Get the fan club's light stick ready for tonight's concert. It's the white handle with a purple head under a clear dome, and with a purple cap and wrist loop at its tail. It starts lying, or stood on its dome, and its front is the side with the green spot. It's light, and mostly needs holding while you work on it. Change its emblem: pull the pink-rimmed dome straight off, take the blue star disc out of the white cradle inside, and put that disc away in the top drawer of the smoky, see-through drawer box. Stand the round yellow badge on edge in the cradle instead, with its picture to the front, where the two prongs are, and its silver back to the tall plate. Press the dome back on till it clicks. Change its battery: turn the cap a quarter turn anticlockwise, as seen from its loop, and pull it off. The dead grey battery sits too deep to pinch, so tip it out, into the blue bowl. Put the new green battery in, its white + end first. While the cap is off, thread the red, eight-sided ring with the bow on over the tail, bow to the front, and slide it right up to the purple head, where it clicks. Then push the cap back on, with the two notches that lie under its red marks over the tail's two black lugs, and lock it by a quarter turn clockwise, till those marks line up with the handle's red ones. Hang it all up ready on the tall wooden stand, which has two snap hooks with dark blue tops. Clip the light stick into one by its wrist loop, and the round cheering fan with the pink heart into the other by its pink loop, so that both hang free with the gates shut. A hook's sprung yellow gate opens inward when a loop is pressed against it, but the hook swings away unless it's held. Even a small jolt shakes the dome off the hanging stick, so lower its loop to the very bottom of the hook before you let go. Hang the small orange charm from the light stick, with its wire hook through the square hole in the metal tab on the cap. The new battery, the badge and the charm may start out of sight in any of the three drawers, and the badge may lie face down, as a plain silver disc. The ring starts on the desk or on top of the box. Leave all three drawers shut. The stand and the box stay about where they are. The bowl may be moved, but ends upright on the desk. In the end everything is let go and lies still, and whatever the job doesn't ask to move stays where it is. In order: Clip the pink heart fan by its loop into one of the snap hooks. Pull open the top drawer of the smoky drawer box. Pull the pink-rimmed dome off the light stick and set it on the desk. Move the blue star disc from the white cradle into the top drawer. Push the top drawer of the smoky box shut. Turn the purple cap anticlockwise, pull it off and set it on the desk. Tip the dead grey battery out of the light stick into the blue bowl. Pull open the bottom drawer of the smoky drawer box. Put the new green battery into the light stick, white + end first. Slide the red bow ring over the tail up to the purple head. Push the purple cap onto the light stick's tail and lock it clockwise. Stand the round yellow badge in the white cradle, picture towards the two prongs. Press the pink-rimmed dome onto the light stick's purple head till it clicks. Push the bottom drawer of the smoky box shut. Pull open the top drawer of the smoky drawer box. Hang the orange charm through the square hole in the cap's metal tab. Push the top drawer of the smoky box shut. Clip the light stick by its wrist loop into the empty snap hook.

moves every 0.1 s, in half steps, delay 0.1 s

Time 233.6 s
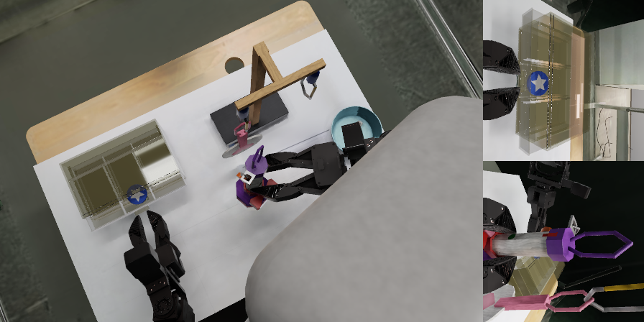C580 R501701279405530489495520598030e628633258 L444731269465558573590500543017e471637155

L487496521
L488496519
L488496519
L488496519e484506513
L488496519e484506513
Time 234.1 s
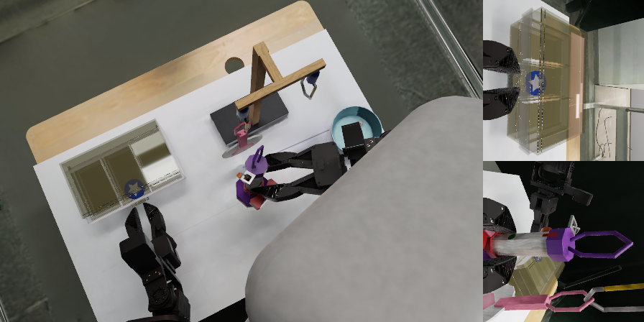C580 R501701279405530489495520598030e628633258 L442731273465558574590500543017e470639157

L491498516
L494498508
L497498503
L497498503
hold
hold
L497498503
L497498503
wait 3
R513504512503506499490 L519494480504502500520
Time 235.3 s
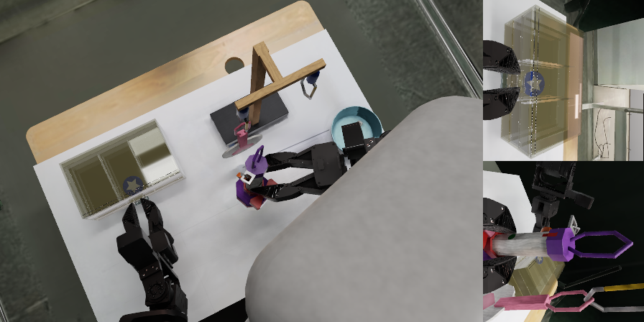C580 R501701279405530489495520598030e629633258 L441731274465558574590500543017e469639157

R523506523505512498490 L539488458508506501520
R525510519503512497490 L545498449504508500515
R525510517503512497490 L552492469508516501506
R529510523505514498490 L561472493517524505500
R525510517503510497490 L550482495512520503500
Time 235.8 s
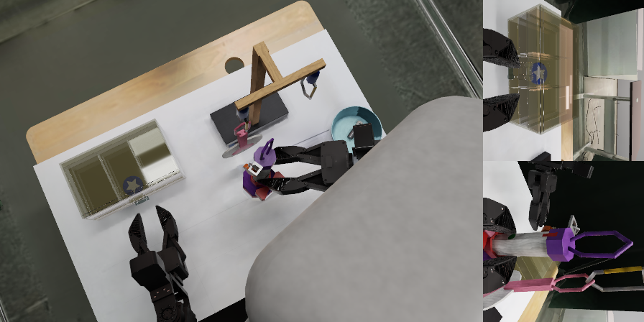C580 R506702285405531501506516599030e631631256 L451724270472547584594499533036e470636153

R525510517503512497490 L551484493512520503500
R531510526505516498490 L559470498520524504500
R525510517505510498490 L551484493513518501500
R525512517503510497490 L548486494512520503500
R529508525505514498490 L560470501517526505500
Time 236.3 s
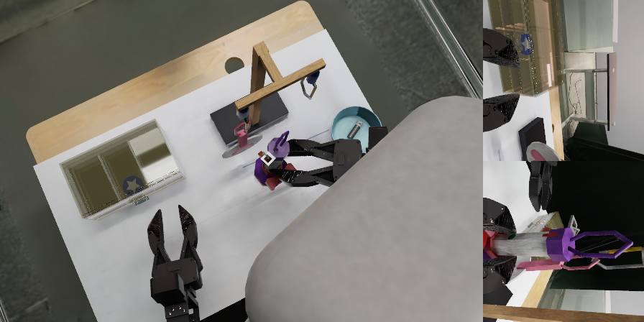C580 R513704291406532514518511598030e633630252 L464717270488532594599498513036e469635152

R525510517503512497490 L546480498512520503500
R526510515503510497490e503498477 L544476503514518503500
R529510523505514498490 L555466508519524506500
R525508519504512500490 L547476506514520502500
R524510516503512497490 L544476509514518503500
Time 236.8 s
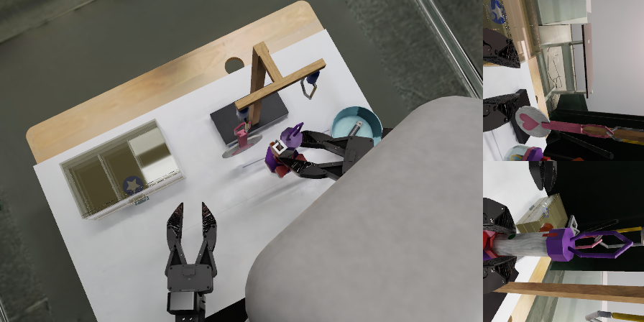C580 R518705296408532524527508596030e634629249 L475710272503520598600500497036e467637154

R527510524505514498490 L553464513517522505500e502512516
R523508518503512499490 L545468512514520502500
R524508516503512497490 L541468515512514498500
R525508519505512498490 L548460520512512498500
R525508519504512500490 L552458521512510496500
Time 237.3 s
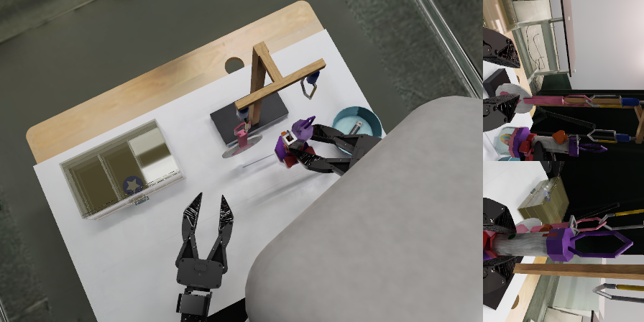C580 R524707302413532536539503592030e634629246 L487700276518506598598503482036e467639158

R525510519503512497490 L550454525512510496500
R525510519503512497490 L551452528510510496500
R525508519505512498490 L551450530511510494500
R515506511503506499490 L550450531511508494500
R506504502 L546450534510508496500
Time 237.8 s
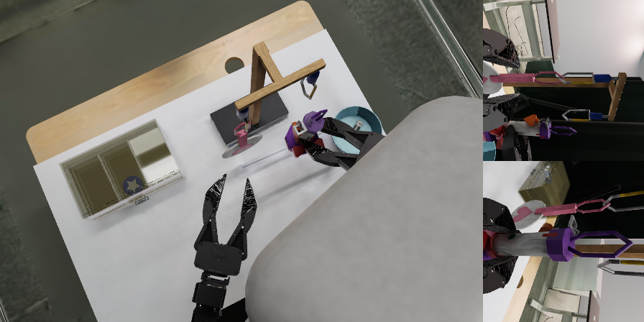C580 R529709305416532544547500588030e633629244 L498689283524497597597501476036e469640160

L548448535510510496500
L532464522508506497500
L534464523508506497500
L541458528510508498500
L546446536512508496500
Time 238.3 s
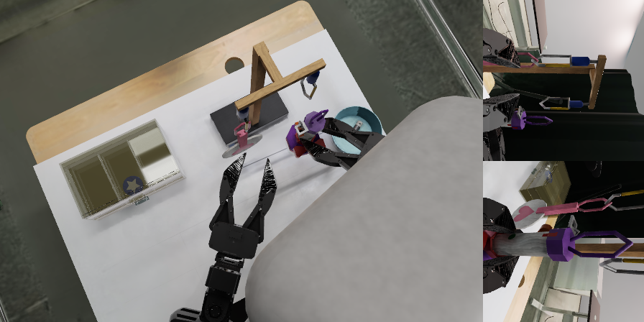C580 R529709305416532544547500588030e633629244 L507678290530488595595501470036e471643163

L533464524508506497500
L534464523506506496500
L540458529508508497500
L543450533510508496500e494514530
L533464524508506497500e489512528
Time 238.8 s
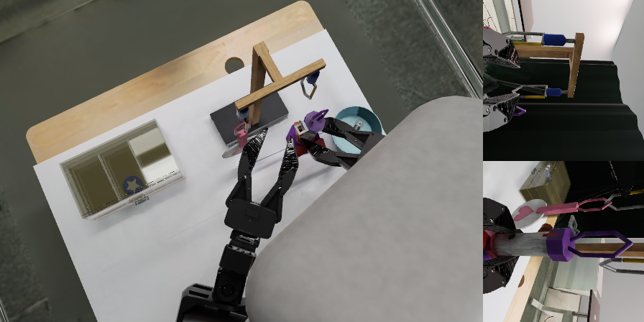C580 R529709306416532544547500588030e633629244 L516667299534479592594500465036e473645168

L526474521505506498500
L521478522503504497500
L519478523505504498500
L518484518
L514490514e485506520
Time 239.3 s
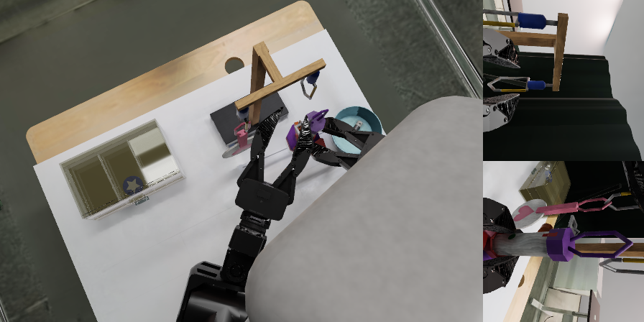C580 R529709306416532544547500588030e633629244 L520662304536476590593500463036e472647173

L513492510500502500500e480504518
L512492507502504501500
L508494506
L507496505
L508496506501502498500
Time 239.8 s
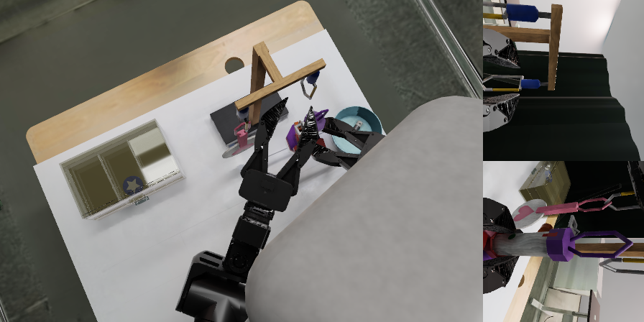C580 R529709306416532544547500588030e633629244 L522660306537475590592501462036e469648176

L508492506e488504514
L507494505e483502515
L507500499
L505500498
L503502497
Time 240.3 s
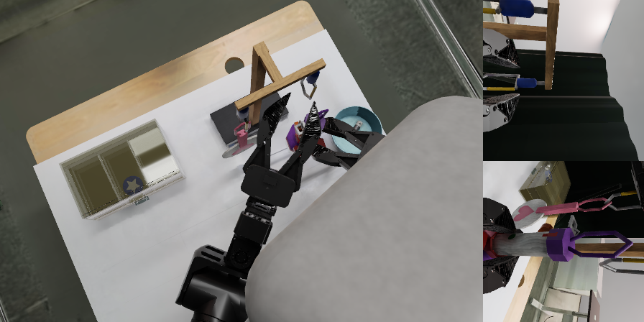C580 R529709306416532544547500588030e633629244 L523659307538474589592500461036e468649179

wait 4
L509498515
L515494526
L516488530
L513492525
L511494520e491506527
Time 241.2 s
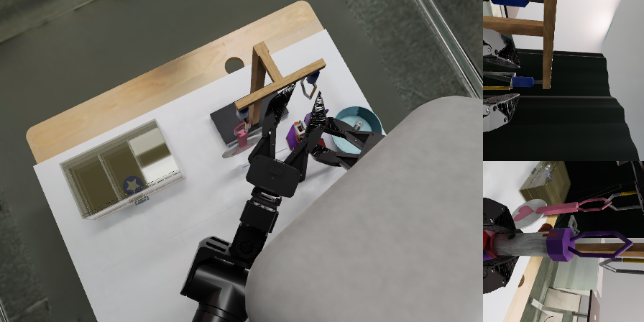C580 R529709306416532544547500588030e633629244 L525658312537474589592500461036e469650182

L510496513e484504524
L509498510
L509500510
L505498513
L507496516
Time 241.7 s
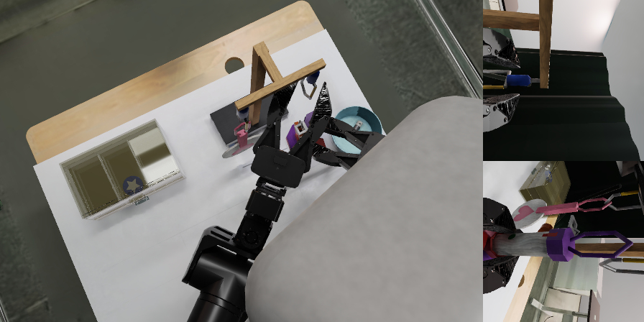C580 R529709306416532544547500588030e633629244 L527657315538474589592500461036e468651186

L506498511e487502521
L504498506500500500465e485500515
L503502499502502501465
L501502498500502500474
L500502500500500500486
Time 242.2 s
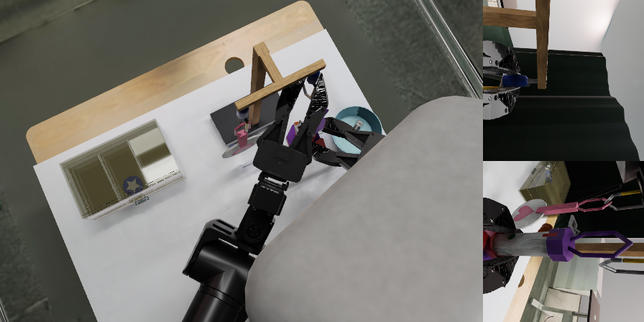C580 R529709306416532544547500588030e633629244 L527656317538474589592500461016e467651188

L500502500500500500486
L500502500500500500486
hold
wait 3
R494498515
R486496529
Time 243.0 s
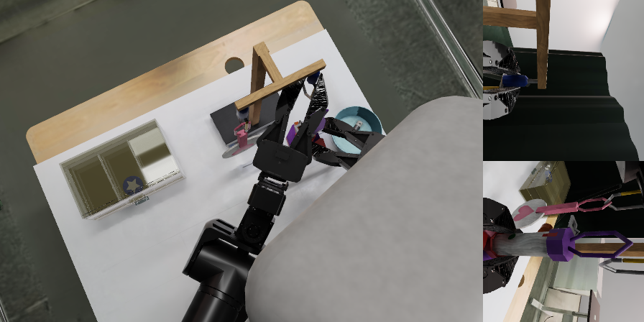C580 R529709306416532544546500589030e633630244 L527656317538474589592500461016e467651188

R483494536
R481492535
R481496529
R484496524
R487500521
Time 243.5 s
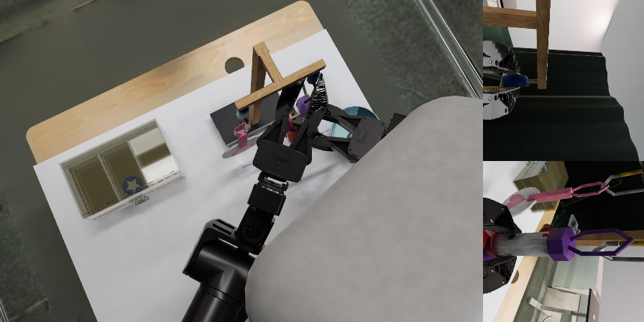C580 R525708315416532544546500589030e631632247 L527656317538474589592500461016e467651188

R489504521
R493510512
R498514504
R499516497
R499514497
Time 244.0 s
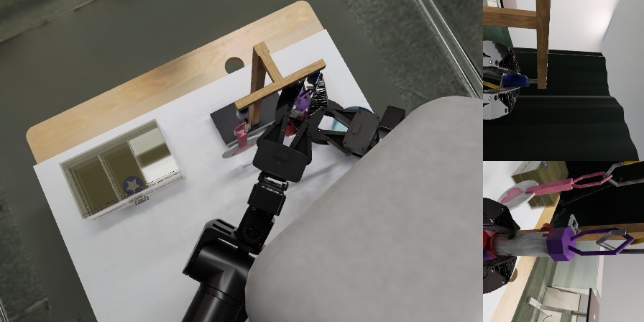C580 R524711317416532544547500589030e628634248 L527656317538474589592500461016e467651188

R498510499
R498508499
R499510497
R498510495
R497506497
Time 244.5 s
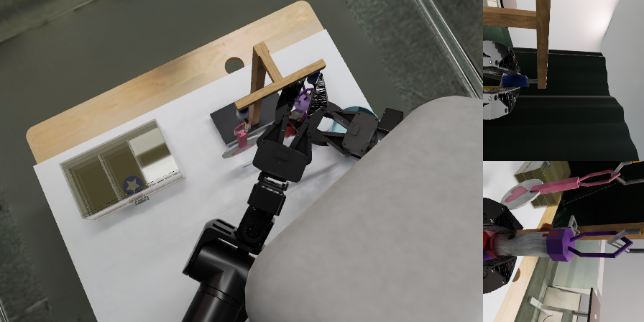C580 R524713316416532544547500588030e627635248 L527656317538474589592500461016e467651188

R497502497
hold
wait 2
R499500497500500500509 L500500500500500500520
L500500500500500500520
L500500500500500500516
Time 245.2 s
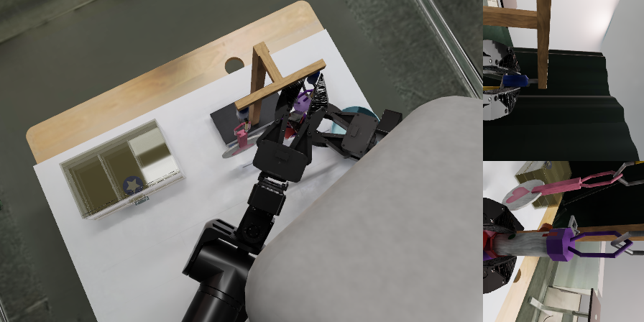C580 R524713316416532544547500589030e627636248 L527657317538474589592500461027e467651188

L500494500500500500507
L500494500
L500494500
hold
hold
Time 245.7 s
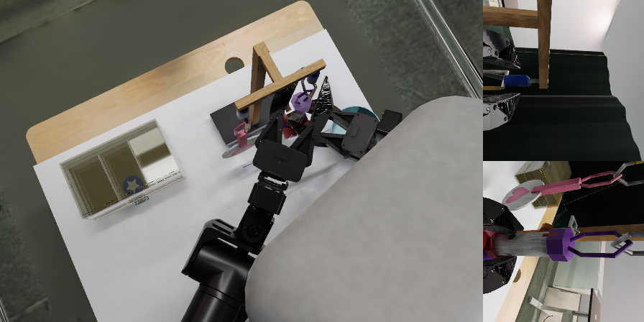C580 R524713316416532544547500588030e627636248 L528657317538475589592500461034e466651187

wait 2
R500502500500496500500 L490504476
R500502500500492500500 L483510458
R501502503500494500500 L483514463
R502500505501494498500 L488508471
L492504473
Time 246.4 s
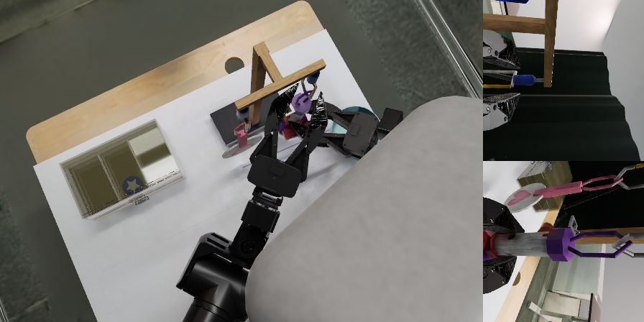C580 R524713315414533540542500591030e627635250 L525659309538475589592500461034e464649182

R500500504500496500500 L494506474
R499498502 L494504478
R501500503500498500500 L493502484
R501500503501496498500 L495502487
L497500492
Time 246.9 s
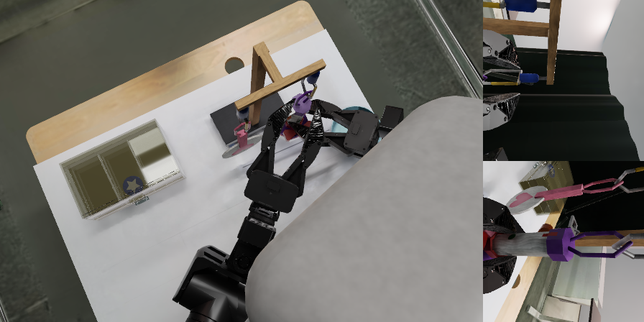C580 R524713315413533537539500592030e627635251 L524660305538475589592500461034e462648180

R501500503500494500500
R500500500498490499500
R504502506499490497500
R502500505501490498500
R503502503501490498500
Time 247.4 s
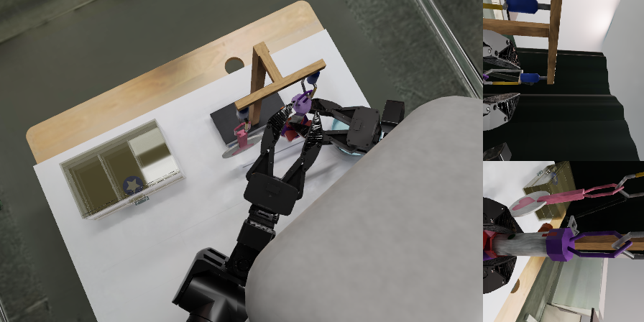C580 R524713315411534530532500595030e628635254 L524660304538475589592500461034e462648179

R504502502501490498500
R502502505501494498500
R500504504
R501506503
R501508503
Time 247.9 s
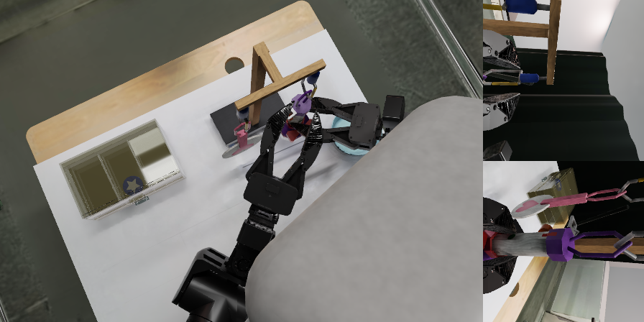C580 R525715315410535526528499596030e627635256 L524660304538475589592500461034e462648179

R499506502
R499506502
R499504502
hold
hold
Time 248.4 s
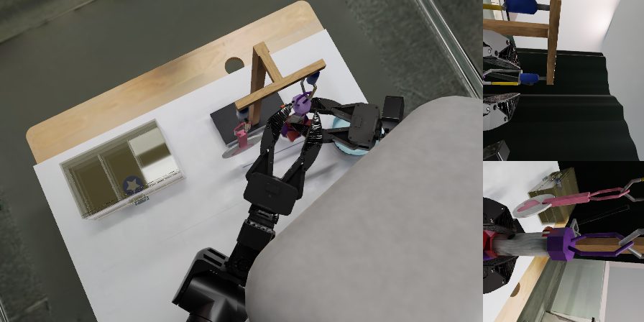C580 R524715315410534526528499596030e626635256 L524660304538475589592500461034e462648179

hold
hold
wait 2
R501502498500500500522
R501502498500500500522
R500500500500500500517
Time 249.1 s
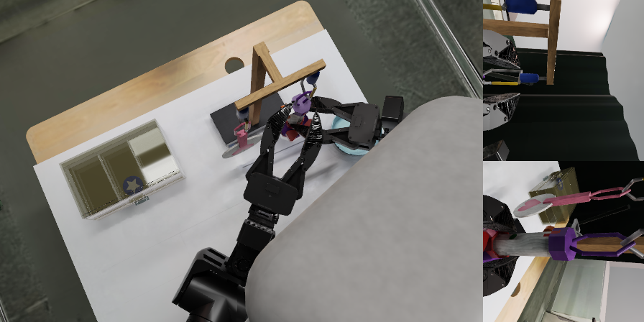C580 R525716315410535526528499596047e626635256 L524660304538475589592500461034e462648179

R499498502500500500507
hold
hold
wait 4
R519492495
R539484488
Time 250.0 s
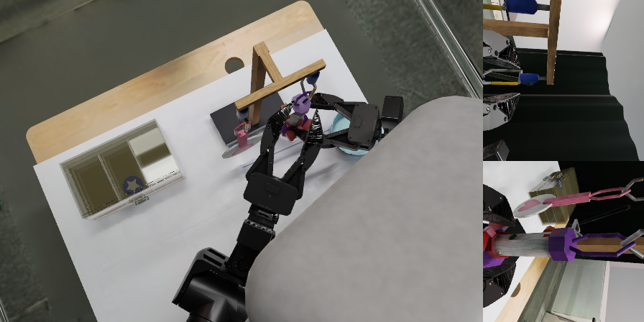C580 R527714315410534526528499596051e628634255 L524660304538475589592500461034e462648179

R531492489
R526494489
R528488490
R532492490
R518496492
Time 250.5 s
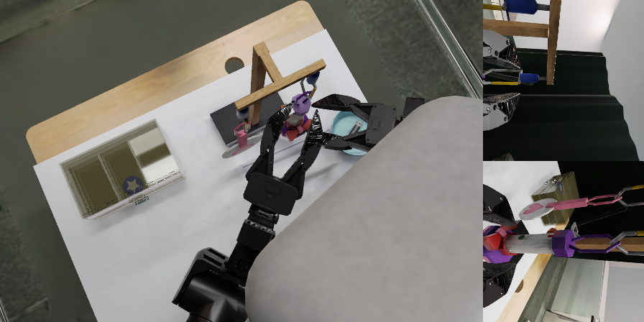C580 R534712313410535526527499596051e633630255 L524660304538475589592500461034e462648179

R516496493
R515494495
R518496494
R513494495
R512496496
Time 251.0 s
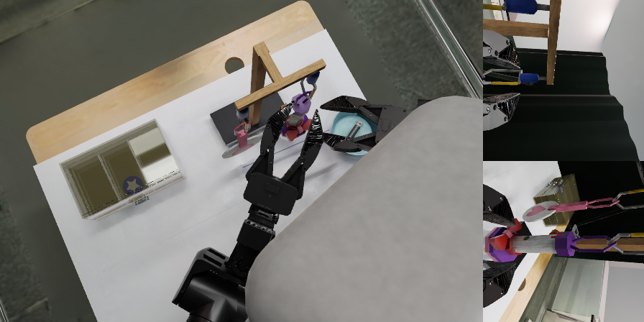C580 R537711312410535526528499596051e635628254 L524660304538475589592500461034e462648179

R510496496
R510498496
R510498496
R508498497
R505498498
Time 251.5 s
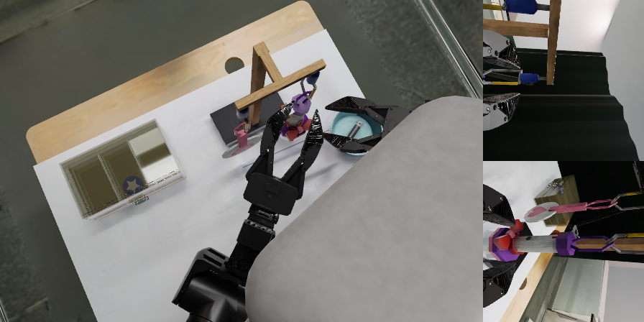C580 R539710311410535526528499596051e636627254 L524660304538475589592500461034e462648179

hold
hold
hold
hold
hold
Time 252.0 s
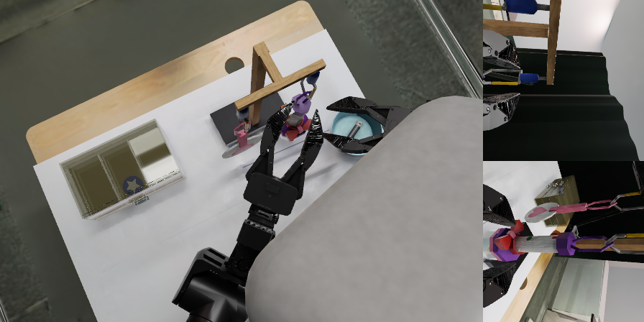C580 R539710311410535526528499596051e636626254 L524660304538475589592500461034e462648179

hold
hold
hold
hold
hold
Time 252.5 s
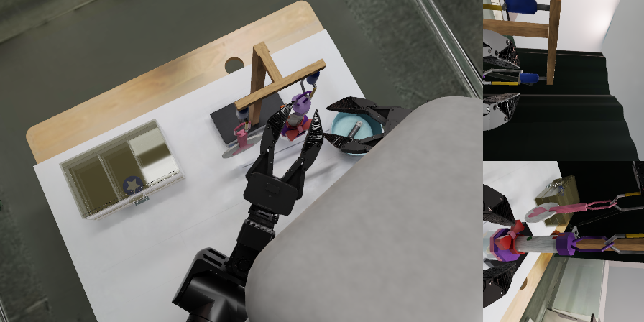C580 R539710311410535526528499596051e636626254 L524660304538474589592500461034e462648179

hold
hold
hold
hold
hold
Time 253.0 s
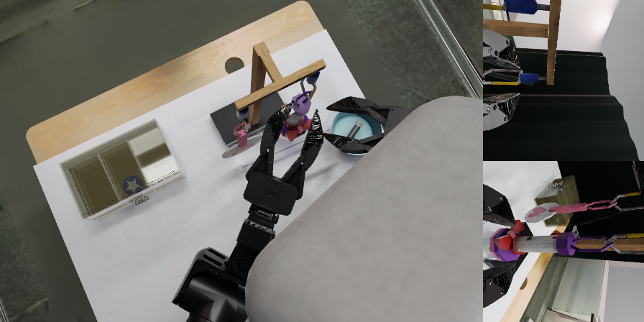C580 R539710311410535526528499596051e636626254 L524660304538474589592500461034e462648179

done
